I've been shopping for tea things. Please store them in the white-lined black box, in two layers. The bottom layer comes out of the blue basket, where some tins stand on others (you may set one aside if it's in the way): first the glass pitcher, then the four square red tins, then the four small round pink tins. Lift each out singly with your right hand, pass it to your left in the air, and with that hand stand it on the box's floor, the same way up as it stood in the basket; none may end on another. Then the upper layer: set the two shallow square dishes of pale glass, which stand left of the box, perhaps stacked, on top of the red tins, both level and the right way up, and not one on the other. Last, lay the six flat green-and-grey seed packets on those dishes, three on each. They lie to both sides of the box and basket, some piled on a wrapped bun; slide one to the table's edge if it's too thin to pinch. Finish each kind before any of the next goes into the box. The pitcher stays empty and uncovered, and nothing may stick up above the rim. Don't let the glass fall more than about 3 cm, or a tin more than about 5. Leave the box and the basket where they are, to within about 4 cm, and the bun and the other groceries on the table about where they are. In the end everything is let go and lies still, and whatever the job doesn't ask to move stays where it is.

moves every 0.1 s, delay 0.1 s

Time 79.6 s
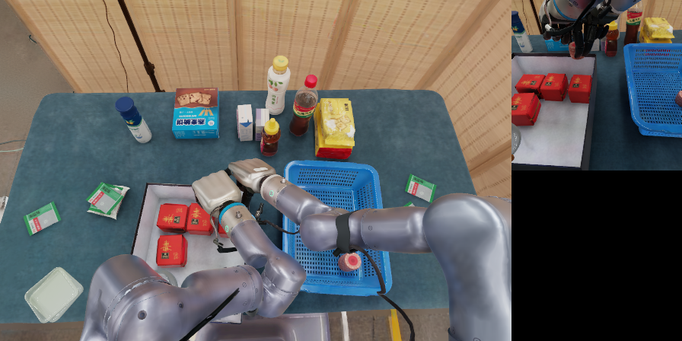C565 R488668311441570459455513588050e557570268 L484668309510599506456499590039e473578251

hold
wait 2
R507495503 L494500498
R514490507 L488500495
R524487510500497499500 L481501493
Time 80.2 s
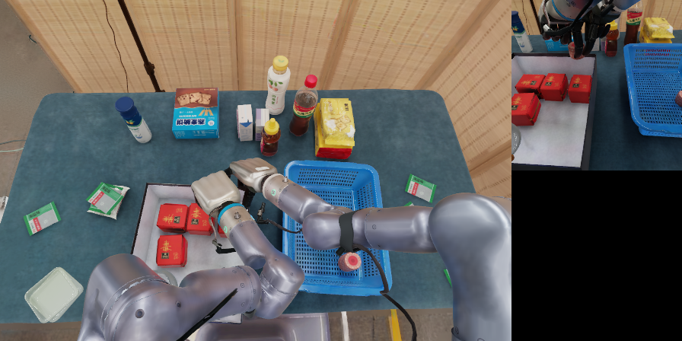C565 R489667311441570459454513588051e559569268 L483668308511599506456499590039e472577251

R531486508500494499500 L478501494500498501490
R531487508501495498500 L479501495
R532493503501495498500 L486502495500496501490
R534497498501493499500 L490504495500494501490
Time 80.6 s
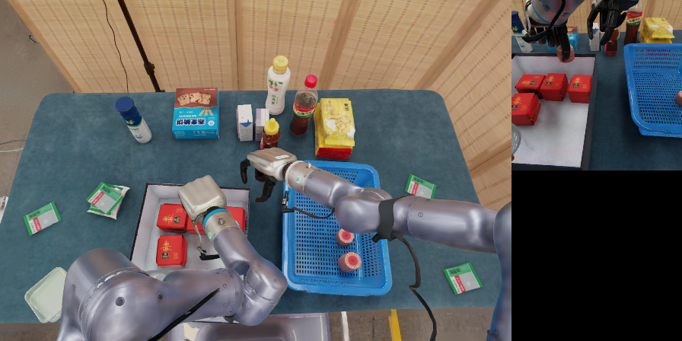C565 R501661314446571455447514584051e574569264 L475669306510599507453499588039e468576252

R540499498501494498500 L492506494500493500490
R526499500501497498500 L495505495500496500490
R524501497501497499500 L499505493499496501490
R529503493501495499500 L502507491499494501490
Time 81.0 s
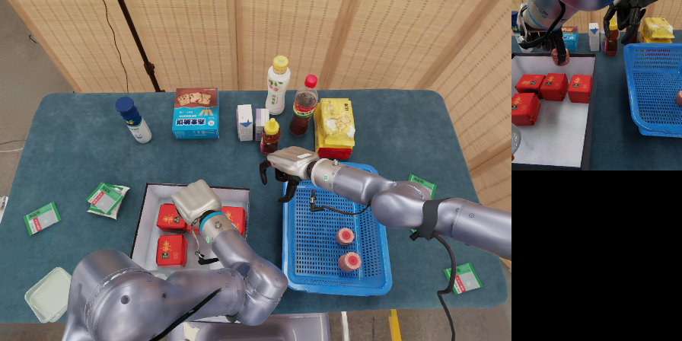C565 R512661313451573452442514580051e588573259 L473670304510599508447499585039e469578252

R538506492500495499500 L504509489500493500490
R524504495 L502506493500496500490
R523505495499498500500 L503507490500496500490
R528506492500496499500 L505509487500495500490
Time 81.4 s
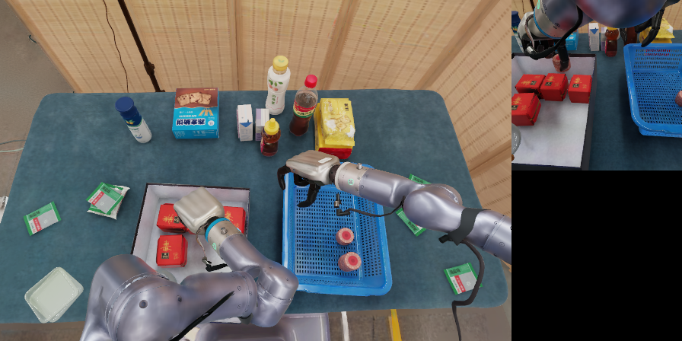C565 R524663310455574450437514576051e600583251 L474673301509599508441499581039e472581252

R535509490499497499500 L506512483499494501490
R521506493 L503507489500496501490
R520506493499498500500 L503507489500497501490
R526508491501495500500 L504509486500497500490
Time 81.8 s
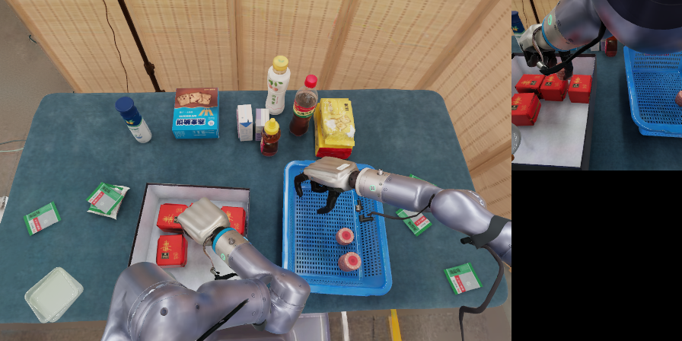C565 R535665307460575448433515573051e606590244 L476676296508599509435499576039e476586250

R534512488500496500500 L506512483499496500490
R520508491 L503508489
R518509492499498500500 L503509489500498501490
R524512491500495499500 L503511486500497501490
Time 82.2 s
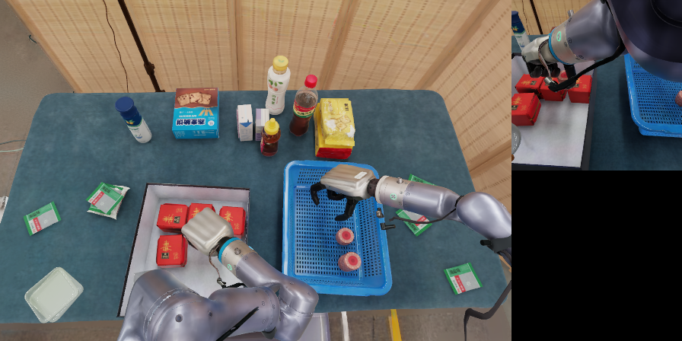C565 R545669304464576446429515569051e610597238 L478680291508599509432499573039e479590248

R529515489499496500500 L504514482499497500490
R526516489499495500500 L504517483500497500490
R525518489500494500500 L503521482500497501490
R515512492500497500500 L502515487
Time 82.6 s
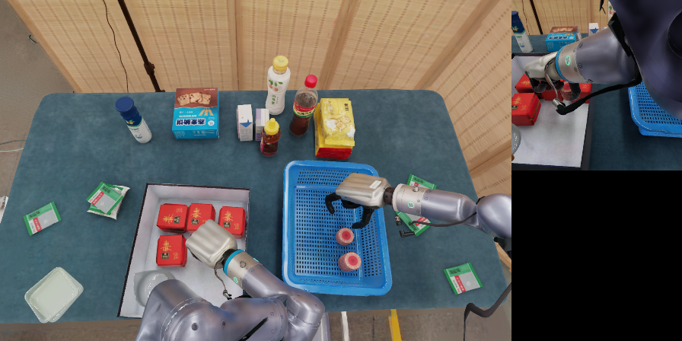C565 R557675300470577444424516563051e610602235 L480686286508599510429499570039e482595246

R510512493499498500500 L500516491
R511514495500496500500 L500518495
R508512496500497500500 L500516494
R503509498500497500500 L499513498
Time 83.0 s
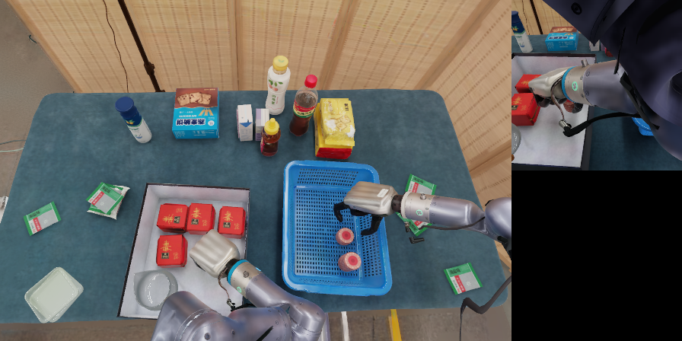C565 R563681297474577442421517559051e609607235 L481693282508599510428499570039e484602243

R503510499500497500500 L499512500
R503510499500498500500 L499512499e505506493
R500509499500498500500 L499510499e505504494
R500508499500498500500 L500508499
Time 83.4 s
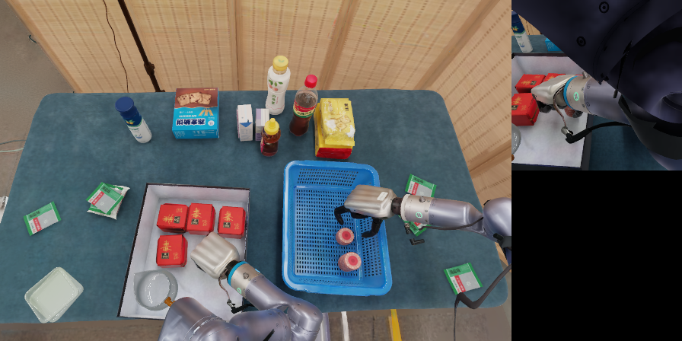C565 R564685297476578442419517556051e608609236 L481697282508599510428499569039e485605241

R500508499500498500500 L500508499
R500506500 L500506499
R500500500 L500500500500500500490
R500500500 L500500500
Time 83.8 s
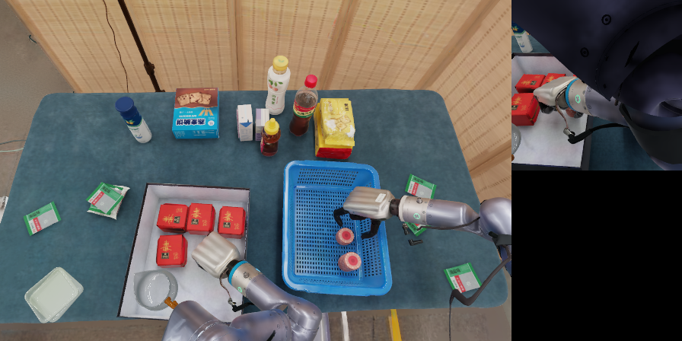C565 R564687297477578441418517554051e607610237 L481698284509599511428499569039e485606240

L499497497
L499497497
L500497500e500498500
hold
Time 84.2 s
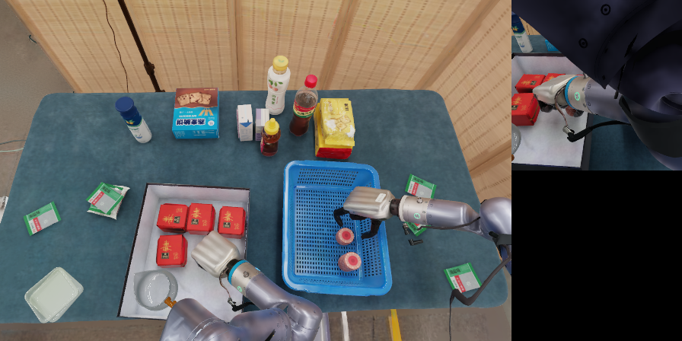C565 R565687297477578441418517554052e607610237 L481697283508599510428499569039e485605241

hold
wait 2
L493501499500498501490
L487501499500496501490
L481501500500495500490
